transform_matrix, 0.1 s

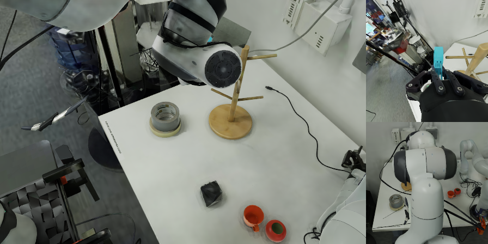R 665 168 319, 36 75 -56, 69 -62 -37, 23. Camera 288 -407 865, 29 55 -78, 88 -47 0
matrix: 0.625 0.693 0.359 0.665 0.255 -0.616 0.745 0.168 0.737 -0.375 -0.562 0.319; gripper: 0.023

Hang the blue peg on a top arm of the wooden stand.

matrix: 0.609 0.697 0.379 0.674 0.244 -0.619 0.746 0.160 0.754 -0.362 -0.547 0.315; gripper: 0.000
